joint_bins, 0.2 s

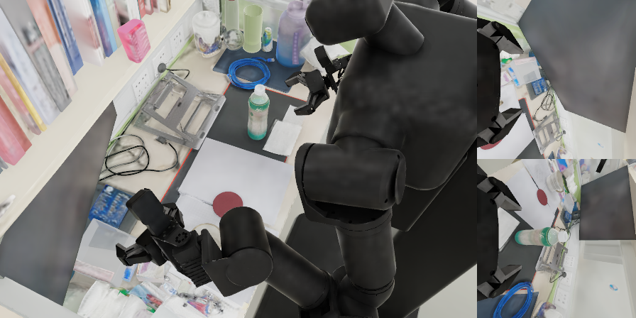R joints 58 -21 -13 -124 -11 -1 29, 237 -243 147, 75 50 -44, 55 -83 0, 107. L joints 22 9 25 -152 -13 70 -51, 362 335 286, 80 -22 -56, -27 -96 -1, 107. Camera 23 588 1094, 23 -51 -83, -91 -41 0

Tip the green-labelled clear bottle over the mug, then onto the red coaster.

124 127 130 131 129 127 129 255 128 128 128 128 128 128 128 255
